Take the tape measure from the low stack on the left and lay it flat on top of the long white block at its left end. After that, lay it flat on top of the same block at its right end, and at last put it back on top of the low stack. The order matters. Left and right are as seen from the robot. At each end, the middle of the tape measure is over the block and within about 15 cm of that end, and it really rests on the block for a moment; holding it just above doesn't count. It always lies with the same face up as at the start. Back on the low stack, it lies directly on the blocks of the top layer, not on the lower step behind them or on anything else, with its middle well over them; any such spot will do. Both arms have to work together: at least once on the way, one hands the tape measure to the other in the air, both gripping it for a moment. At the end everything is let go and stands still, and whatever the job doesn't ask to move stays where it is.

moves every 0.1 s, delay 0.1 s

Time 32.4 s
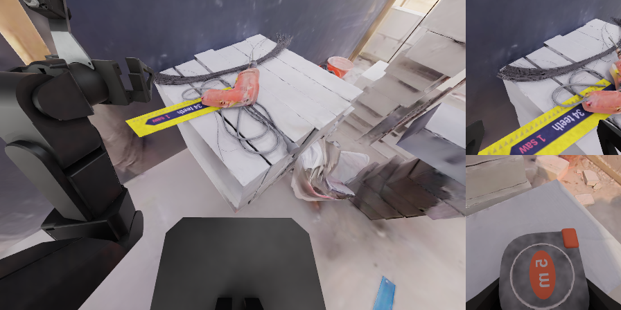C560 R745579245579560509512498401062e646508220 L445541328509533594600499491099e420598252

R505518498e501521502 L501509500
R502521500e501521501 L501512499e499510500
R502522501e501521502 L501508499e499510499
R502516504 L501508498
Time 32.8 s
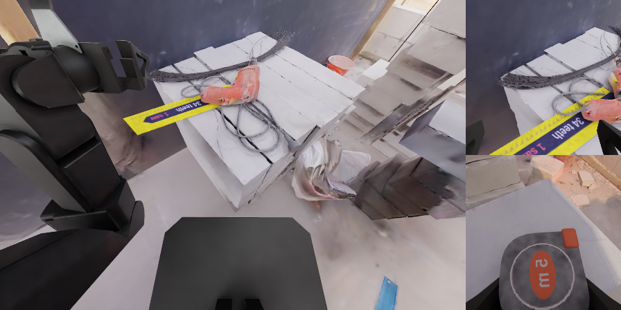C560 R746580244580560508511498401062e646509220 L445539328509532594600499491099e420596256

R502511503 L501505498
R502509500
R502510500 L501496499
R502510500 L501495500503501501500e476493511
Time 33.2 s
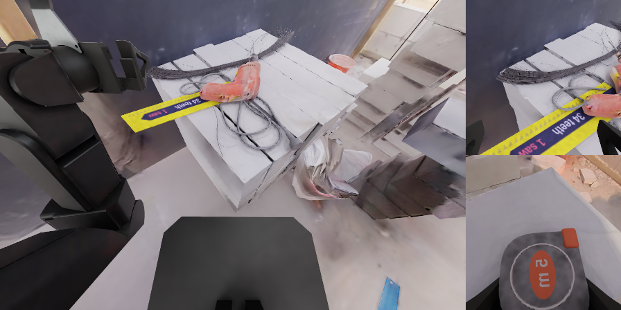C560 R746582244580560508512498401062e646510221 L445538328509533594600497491099e418594258

R502508501 L501496499502501503500
R503506501 L501499499
R503504501
R502502501 Le490497504
